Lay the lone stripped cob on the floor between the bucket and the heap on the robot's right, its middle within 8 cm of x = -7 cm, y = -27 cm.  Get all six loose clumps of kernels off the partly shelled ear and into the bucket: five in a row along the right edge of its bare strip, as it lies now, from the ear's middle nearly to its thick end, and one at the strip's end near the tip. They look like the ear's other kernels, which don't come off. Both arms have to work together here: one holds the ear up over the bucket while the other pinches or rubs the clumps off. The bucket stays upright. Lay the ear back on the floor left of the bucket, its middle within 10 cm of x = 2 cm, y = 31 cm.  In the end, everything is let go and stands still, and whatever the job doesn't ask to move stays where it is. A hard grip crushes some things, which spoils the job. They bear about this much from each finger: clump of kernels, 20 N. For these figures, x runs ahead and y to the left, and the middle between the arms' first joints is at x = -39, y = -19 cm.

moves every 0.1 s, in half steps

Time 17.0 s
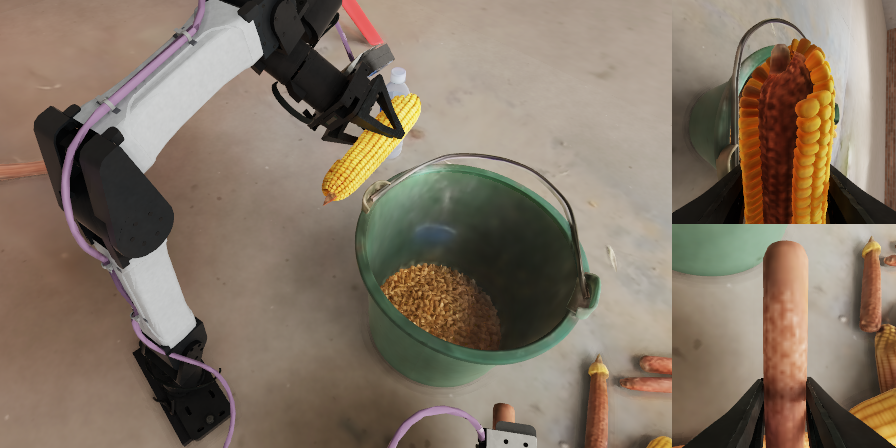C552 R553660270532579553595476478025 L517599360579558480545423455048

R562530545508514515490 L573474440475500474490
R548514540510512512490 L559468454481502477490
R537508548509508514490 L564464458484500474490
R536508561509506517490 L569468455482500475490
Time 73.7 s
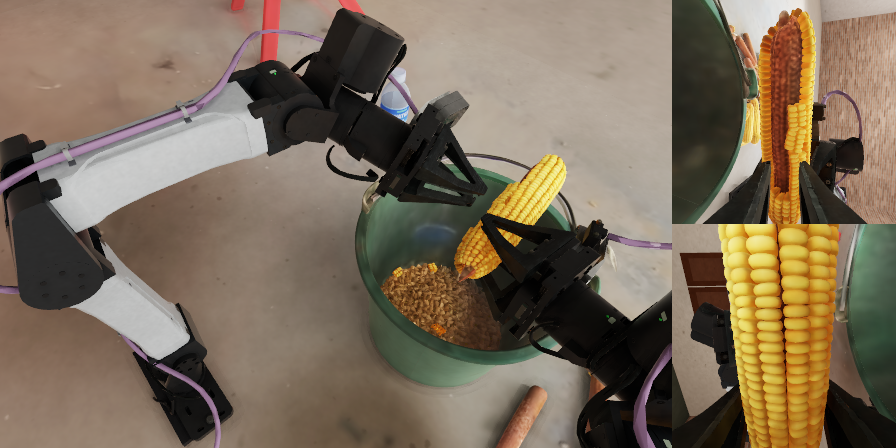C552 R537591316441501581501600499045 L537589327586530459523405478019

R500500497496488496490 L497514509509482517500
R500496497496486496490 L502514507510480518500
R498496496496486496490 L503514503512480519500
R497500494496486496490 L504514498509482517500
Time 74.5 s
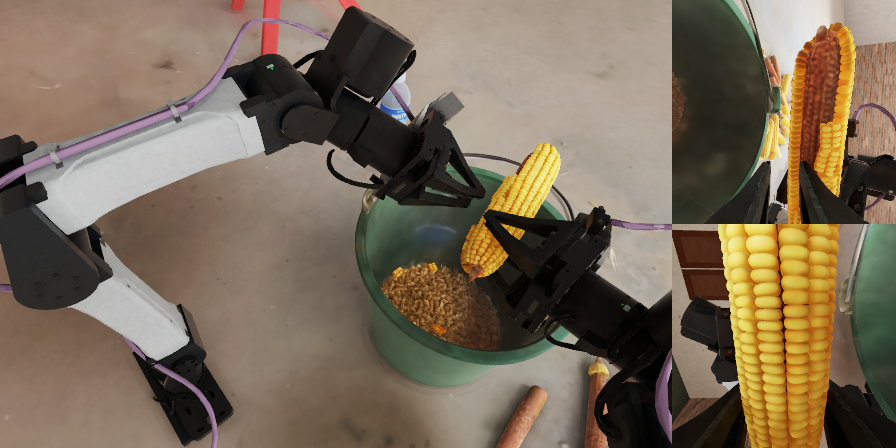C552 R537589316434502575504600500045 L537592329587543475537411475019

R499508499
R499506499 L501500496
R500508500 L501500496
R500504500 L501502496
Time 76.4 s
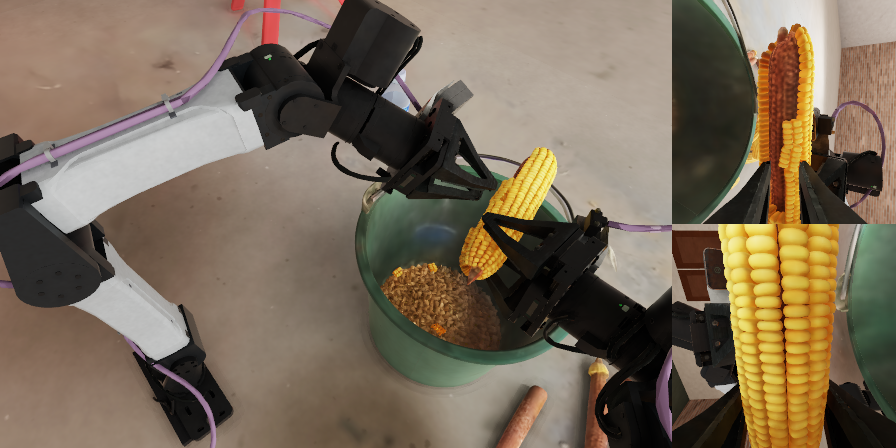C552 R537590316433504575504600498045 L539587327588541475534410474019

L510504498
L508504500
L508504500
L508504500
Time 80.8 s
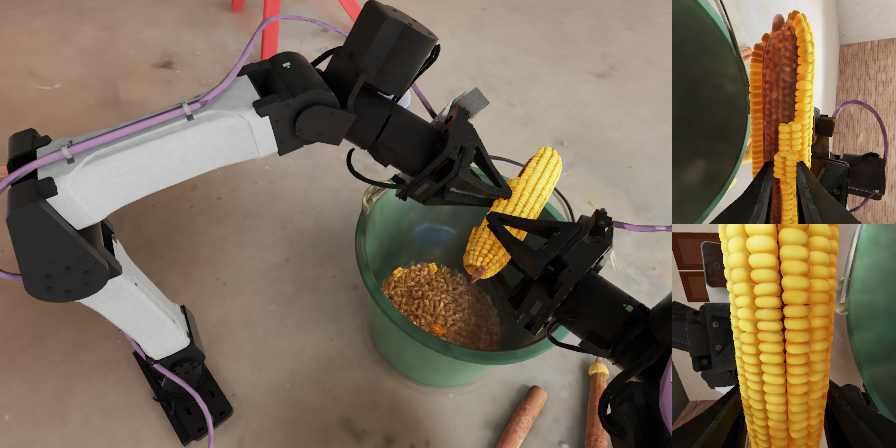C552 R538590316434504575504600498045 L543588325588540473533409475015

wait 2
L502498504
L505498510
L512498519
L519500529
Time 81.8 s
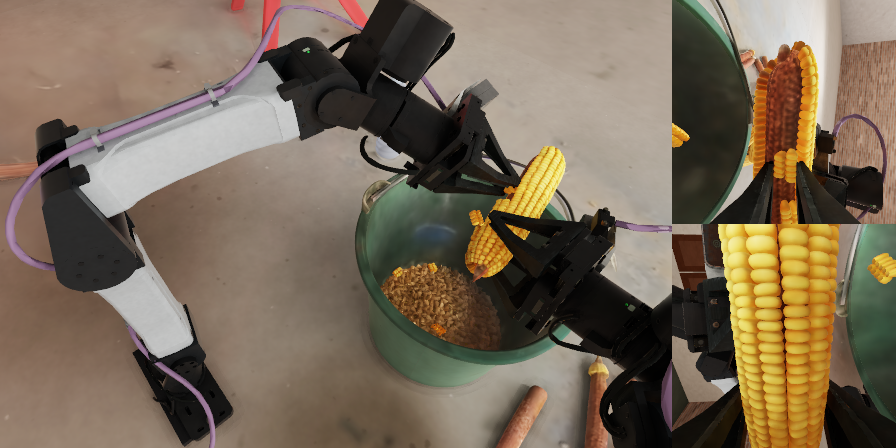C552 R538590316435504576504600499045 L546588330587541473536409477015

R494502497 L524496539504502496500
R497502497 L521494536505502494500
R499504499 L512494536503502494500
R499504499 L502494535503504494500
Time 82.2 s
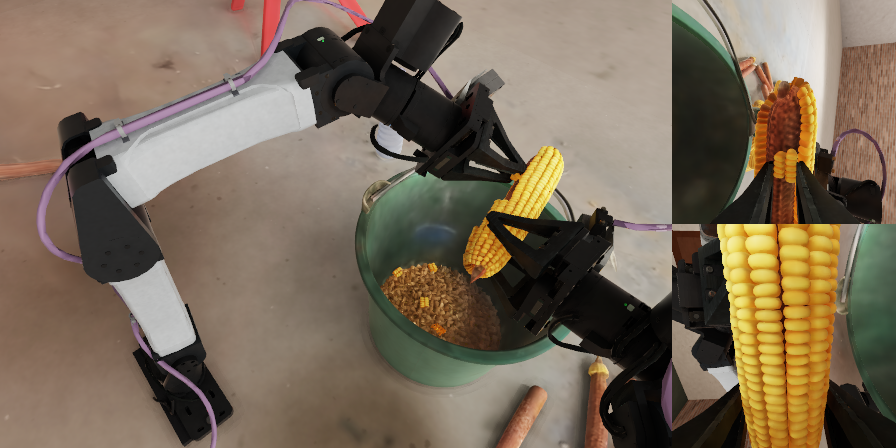C552 R537590316433504575504600499046 L549588335587541473535409476015

L498494528503504494500
R504502501 L492492523504504496500
R510500504 L488496516503504497500
R516498507501506501490 L485498516
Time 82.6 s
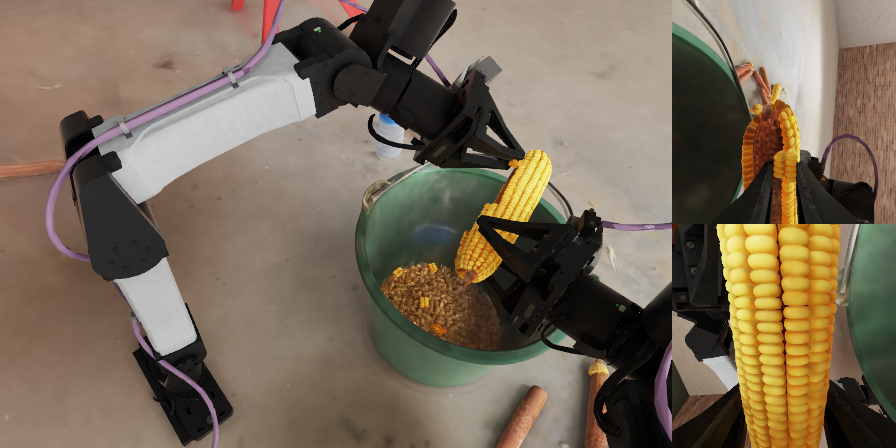C552 R535590315431505573504600497046 L549586338588539474533409475015

R516496507503506500490 L485504516
R516498507501506501490 L482502513
R511496505503506500490 L481500512
R511496505 L483500509500504500515
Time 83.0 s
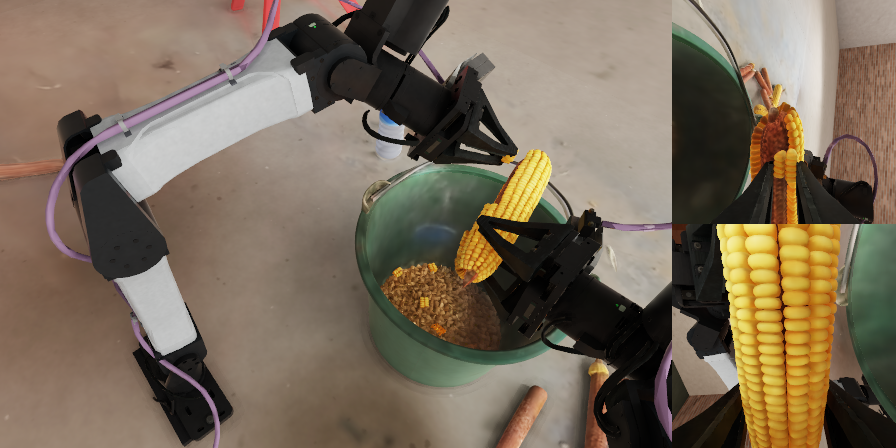C552 R535590315431505573504600497045 L547586340588540474534409475017

R510498504 L487500505500504500515
R509498503 L490498502500504500510
R504498501 L492500503
L492500503
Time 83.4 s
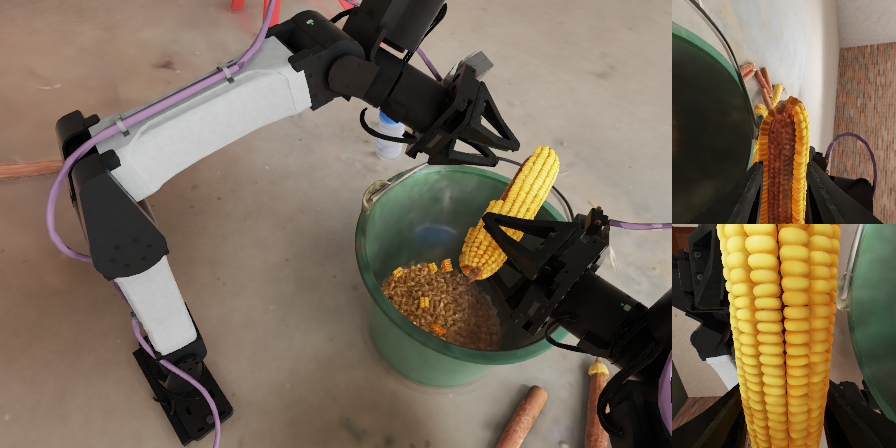C552 R537589316433504574504600499045 L546585340588540473534409475029

L493504504
R499504499 L493504504
R499504499 L496502502
R499504499
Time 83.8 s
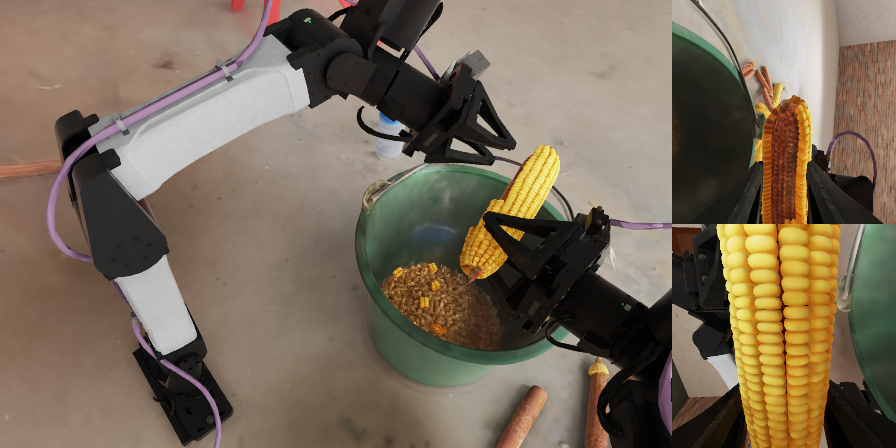C552 R537589316433504574504600499045 L546586340588540473533409475029

R499504499
R500504500
R499504499
R500504500
R500504500
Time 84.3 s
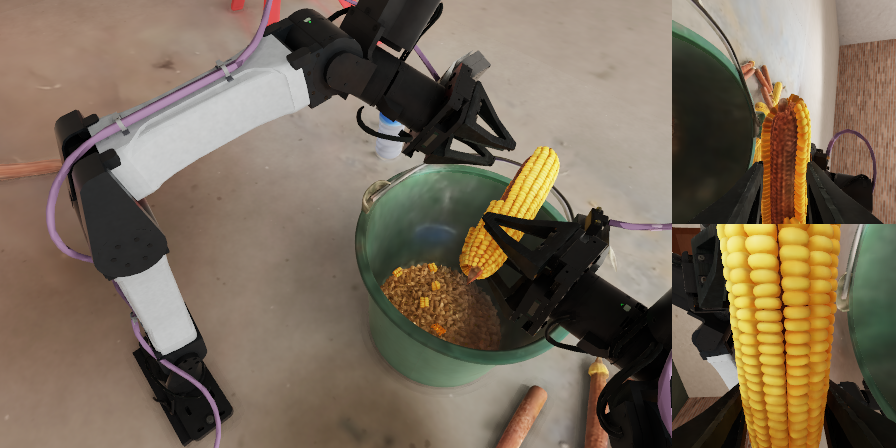C552 R537590316433504574504600499045 L545586340588540472533409475029

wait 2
L493504493497500494500
L483506486493498490500
L468506470488498481496
L456490459485496469500
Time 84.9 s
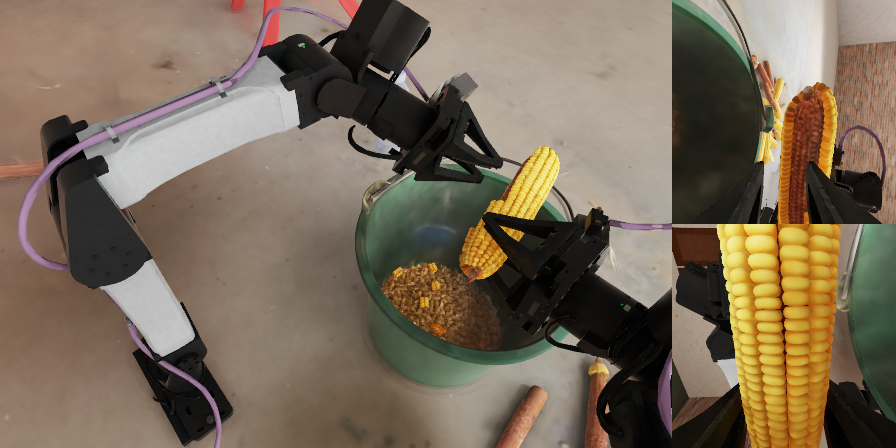C552 R537590316433504574504600499045 L542592337588538471533408480027

L456474450485496461500
L460466452483496457500
L472464454483496457500
L479468455483498459500
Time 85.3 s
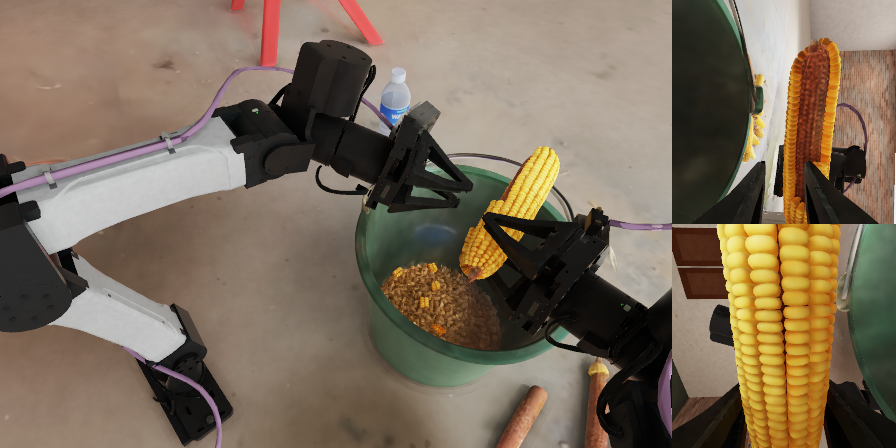C552 R537590316433504574504600499045 L534593330593521471519402490026

L486468465488498466500
L491466466489500471500
L491468469492498473500
L491476472492498476500
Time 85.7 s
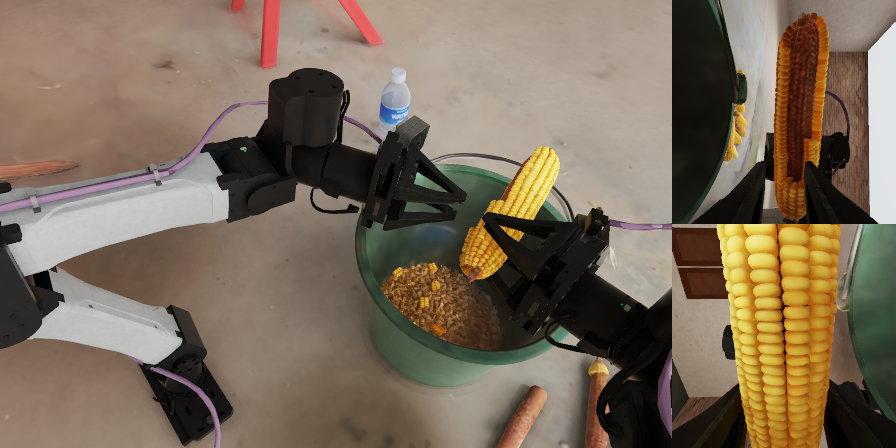C552 R537590316433504574504600499045 L532592325595509470508400496026

L492480476492496479500
L494480483494496483500
L494482483495496487500
L494484483498496490500
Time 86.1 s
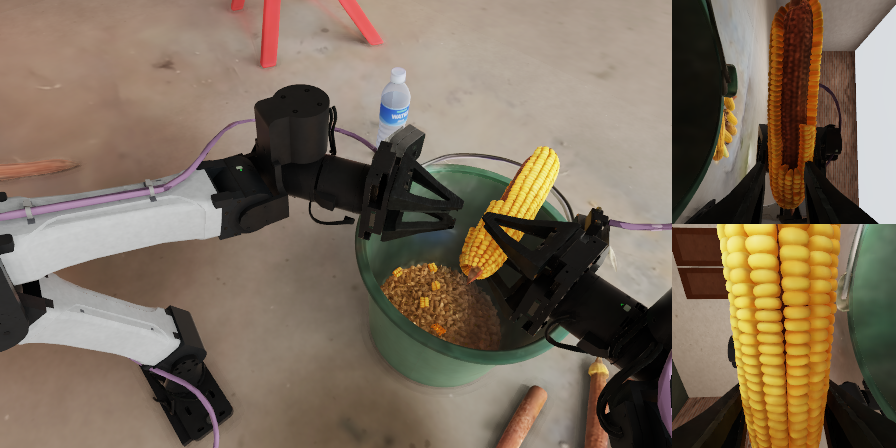C552 R537590316433504574504600499045 L531591322595503470503400498026

L494490480498496493500
L494494486498496493500
L497496492498496496500
L499496499
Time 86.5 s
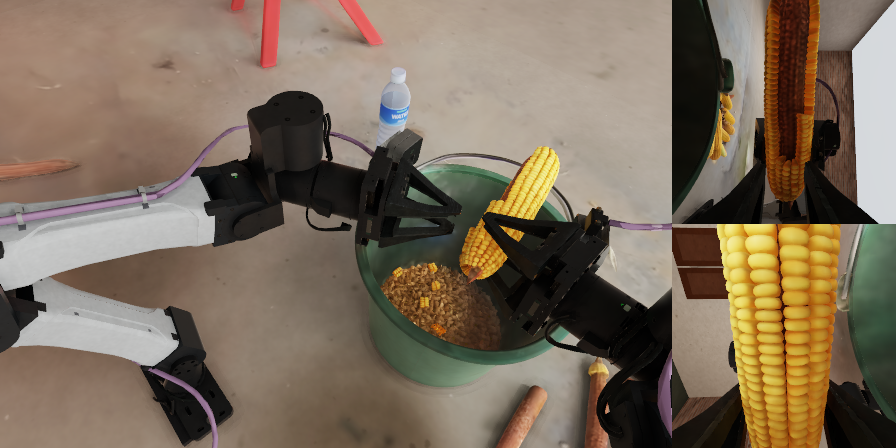C552 R537590316433504574504600499045 L530591320595502470501400498026

L500494497
L500494497
L500494497
L500494497
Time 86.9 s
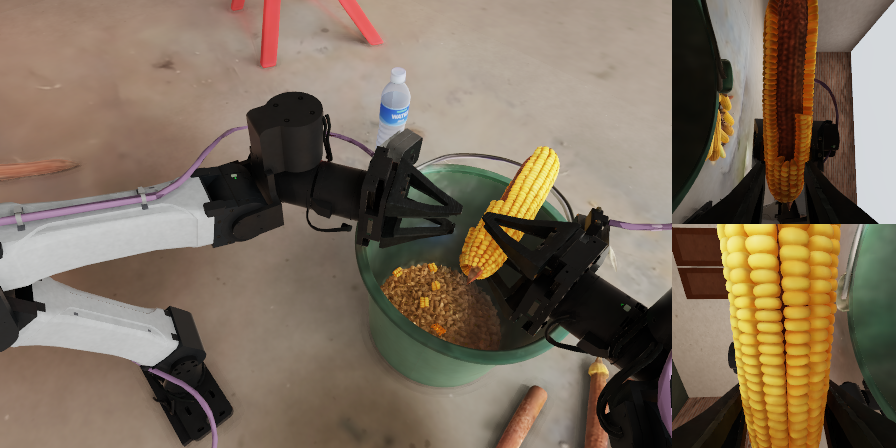C552 R537590316433504574504600499045 L530590320596501471501400499026

L499496499
hold
hold
hold
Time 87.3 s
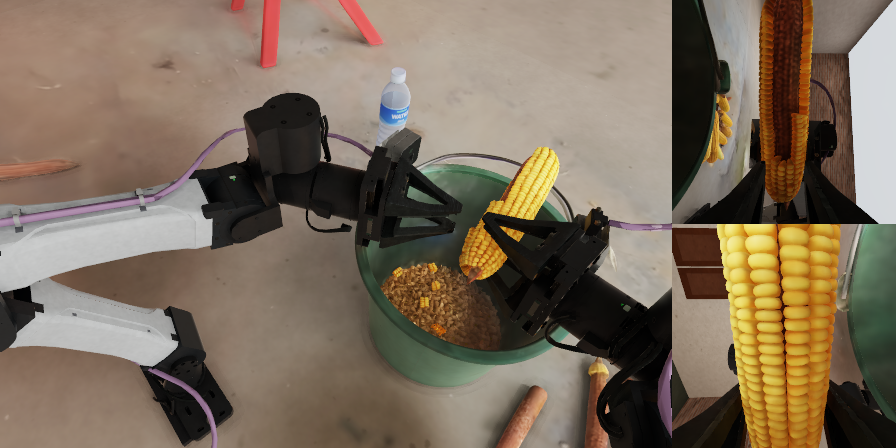C552 R537590316433504574504600499045 L530590320596500471500400499026

hold
L504502493
L507502487500500497500
L508502480
L511502480498500496500
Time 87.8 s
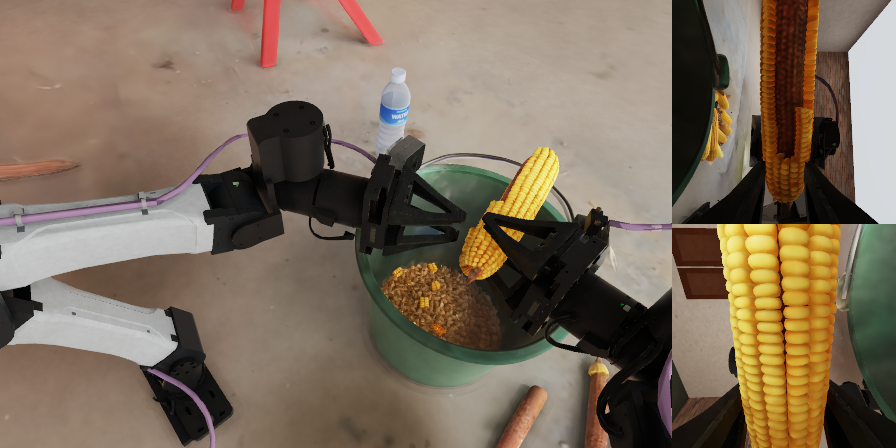C552 R537590316433504574504600499045 L531591317595499470499400499026

L508496483498498493500
L507496490500498494500
L507496493
L505494491
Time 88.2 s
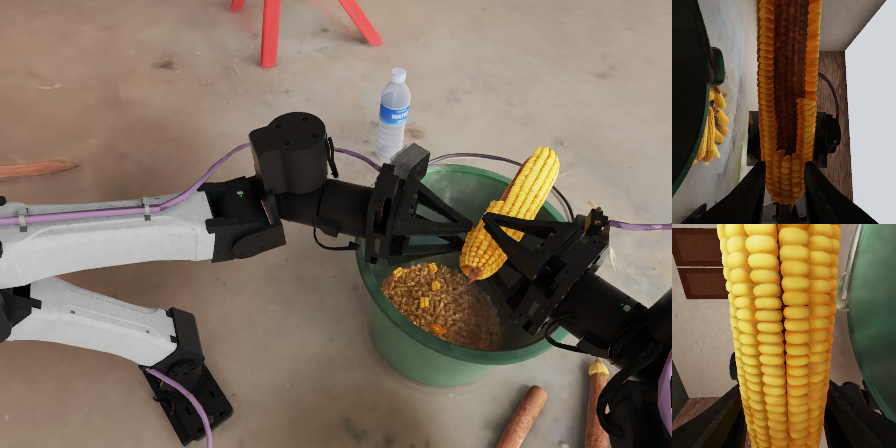C552 R537590316433504574504600499045 L532591314595497470497400500026

L507496487
L507498487
L505498494
L503498497
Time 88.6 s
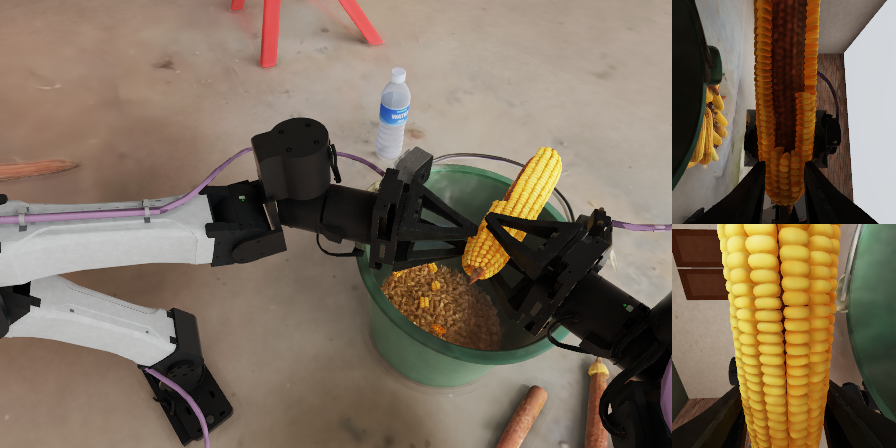C552 R537590316433504574504600499045 L533591313596497472497400500026

R494500500 L501498496
L501498496
L500498494
L500498497
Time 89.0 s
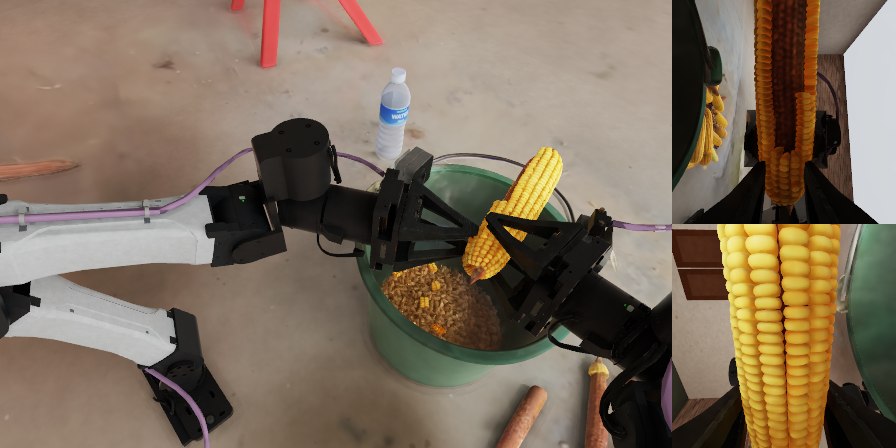C552 R537590316433504574504600499045 L533591313596497472497400500026

L500498497
L500498497
L500498497
L500498497
L500498497
hold
L500498497
L500498497500502500489
L500498497500502500489
L500498497500502500492
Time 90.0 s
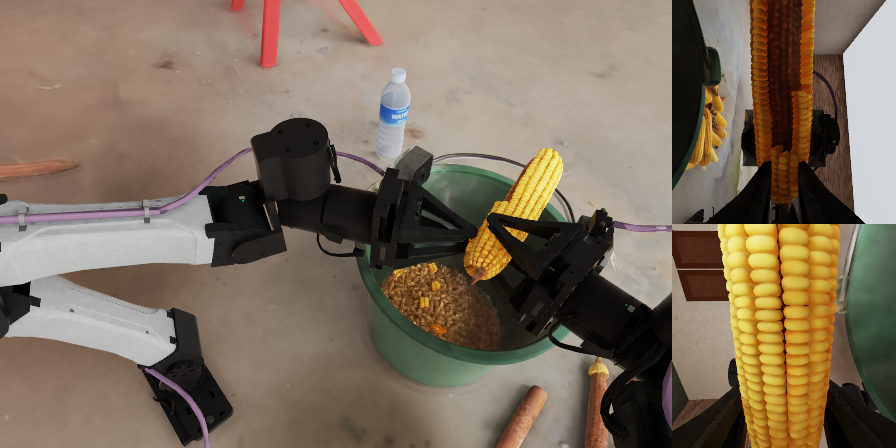C552 R538590316434504575504600498045 L533590313596497472496400499018

R496498499
R496498499
hold
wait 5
L501500501
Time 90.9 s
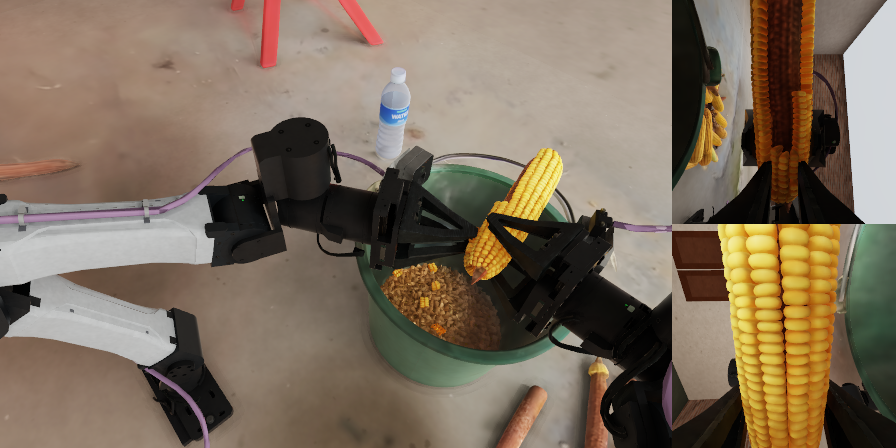C552 R538590316434504575504600498045 L533590313596497472497400500017

L506500505
L512500514
L518498522
R496498499 L521498528
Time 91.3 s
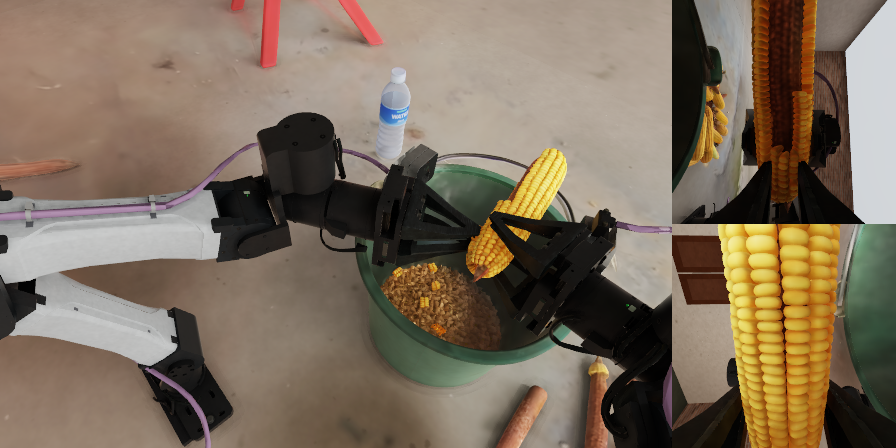C552 R539590316436504576504600498045 L534590314595498470498400500017

R493498496 L522498535
R487498493500494500490 L522496540500494497500
R484498493500492500490 L523496546500490497500
R483498492500490500490 L518496545500486497500
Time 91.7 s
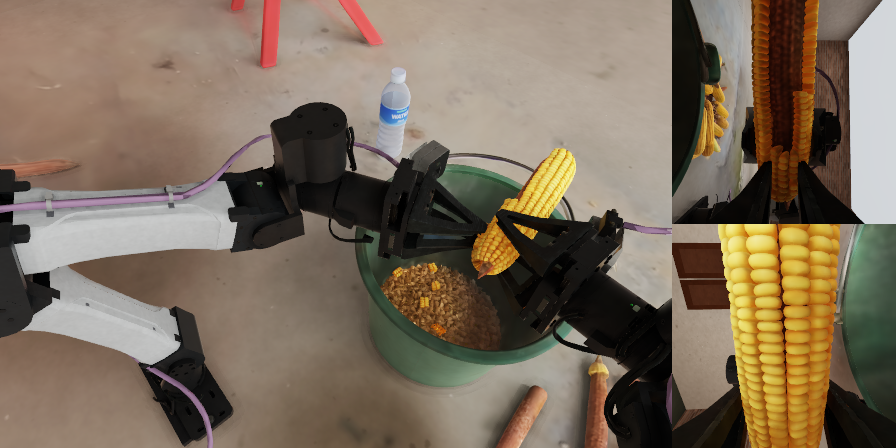C552 R541590317438504578504600498045 L536590315593499464498400500017

R479498491500488500490 L518496548498484496500
R477498489500488500490 L518496550500482494500
R477498489500488500490 L523496554498480496500
R477498489500488500490 L521496556500478497500
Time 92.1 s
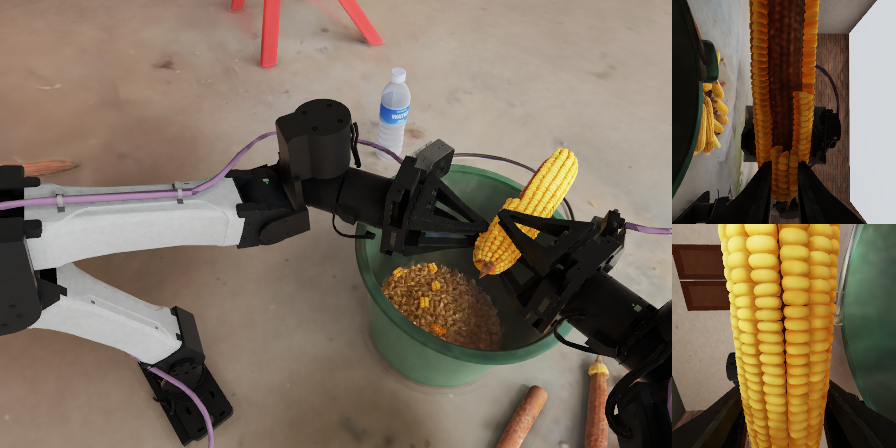C552 R541590317438504579504600498045 L536590315592498460498400500017

R476498488500488500490 L523496560500476497500
R473498488500486500490 L522494564498474496500
R474498489500486500490 L522494564498474496500
R477498489500488500490 L519494559498474496500
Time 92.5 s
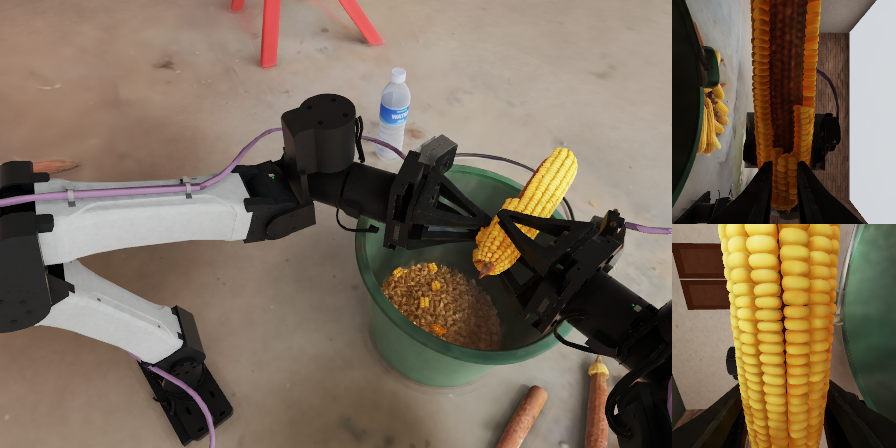C552 R541590317438504578504600498045 L537591317592498460498400500016

R477498489499488501490 L517494555498474496500
R479498491500490500490 L517494552498474496500
R483498492500492500490 L517496549500474497500
R484500493500492500490 L516496548500476497500
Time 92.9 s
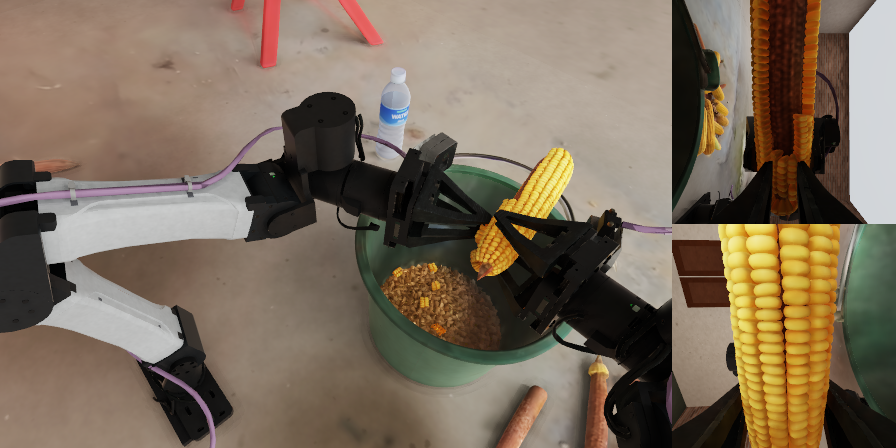C552 R540590317437504577504600498045 L537590318592498460498400500016

R484500493500492500490 L516496548499476499500
R484500493500492500490 L516496548499476499500
R486500495499494501490 L517496546499474499500
R489500495 L515496542500476497500
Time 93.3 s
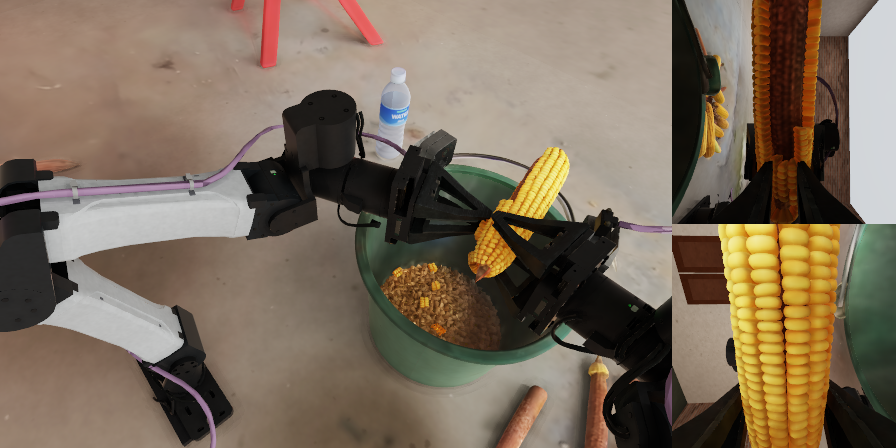C552 R539590316435504576504600499045 L538590319593498463498400500016

R491500497 L512496536500478497500
R496500499 L511496529500482497500
L509494525500484497500
L509496525500484497500
L509496525500484497500
L509496525500484497500
L509494525500484497500
L509496525500484497500
L509496525500484497500
L509494525500484497500
L509496525500484497500
L509496525500484497500
L501494525500484497500
L495494526500484497500
L495494526500484497500
L489494526500484497500
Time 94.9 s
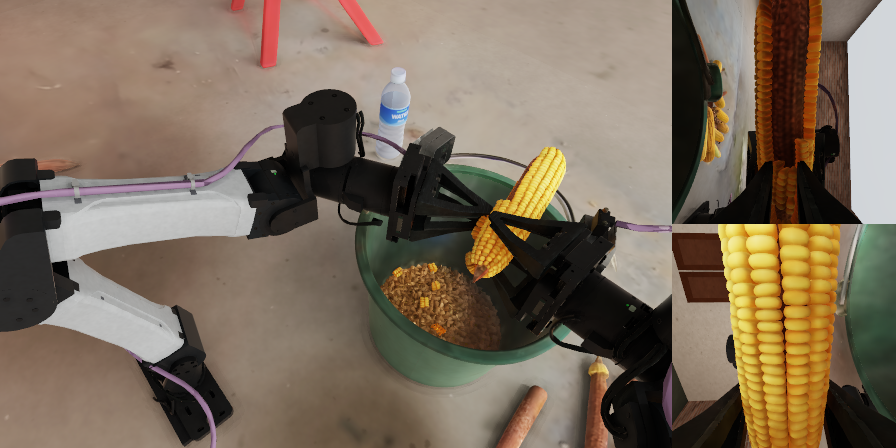C552 R538590316434504575504600499045 L538590321594498465498400500016

L484494526500486497500
L478496523500486497500
R509502503 L481500512499492499500
R521500506500508500490 L480504501
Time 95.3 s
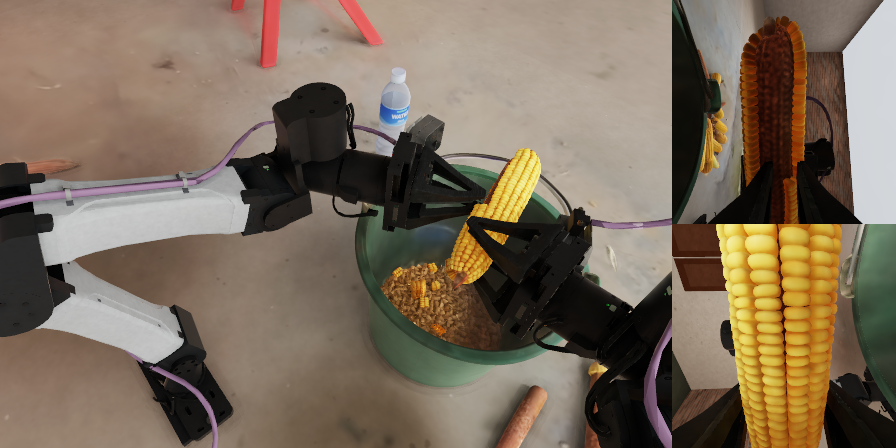C552 R532590314429504570504600498046 L537588325595496471496400499016

R541500511500516500490 L479510496
R541500511500516500490 L480510495
R541500511500516500490 L481510493
R541500514500516500490 L483512492
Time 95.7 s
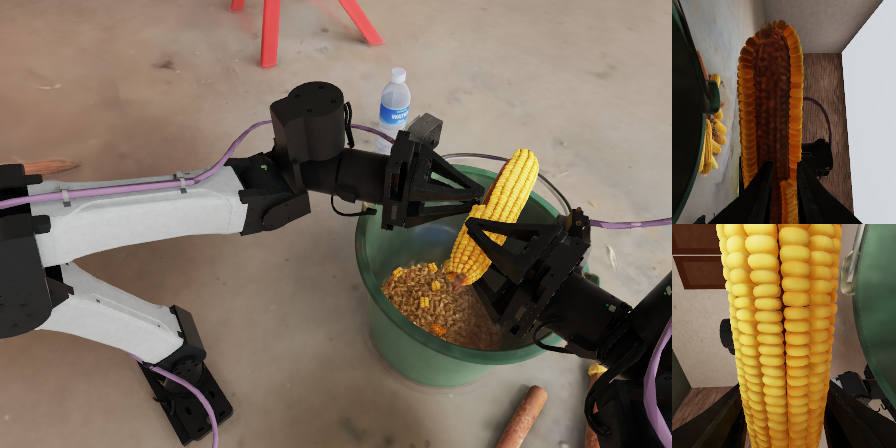C552 R532590314428504570504600498046 L537588325596496471495400499016

R537500513500516500490 L483514492
R531500510500514500490 L483514492
R519500509500510500490 L483514492
R507500504 L487510493
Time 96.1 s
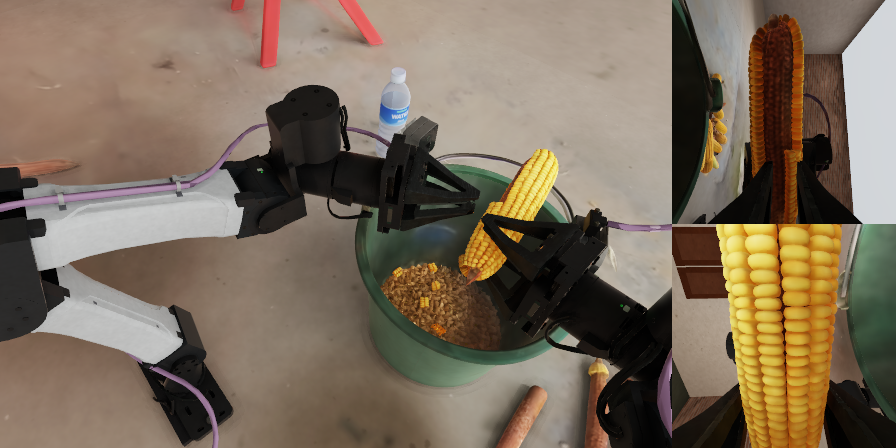C552 R537590315433504574504600498046 L535589325596496472496400499016

L491506495
L497506497
L497506497
L500504497
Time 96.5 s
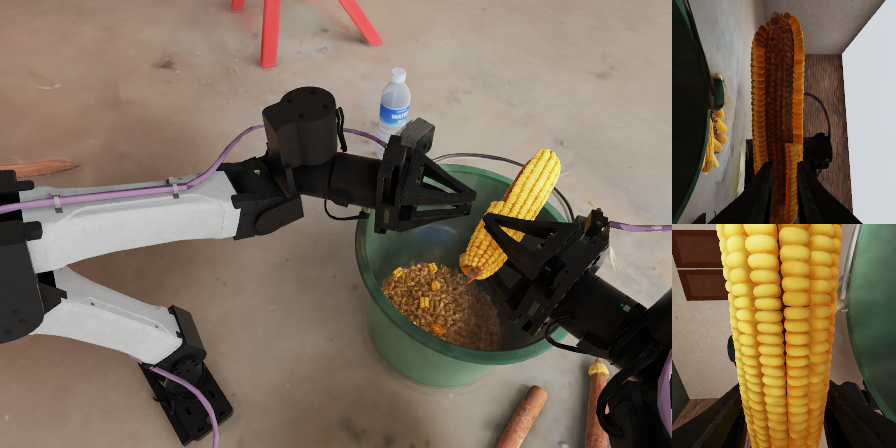C552 R537590316433504574504600498046 L535589324596496472496400500016

L500504497
hold
hold
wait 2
L500498503503502506500
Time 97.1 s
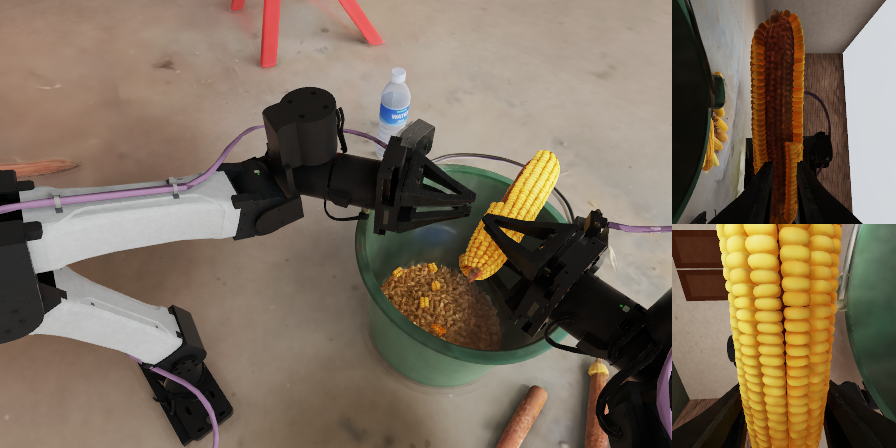C552 R537590316433504574504600498045 L535590324596497471497400500016

L499496507506502508500
L500486514513504515540
L502474518520508519540
L508476518525510523539
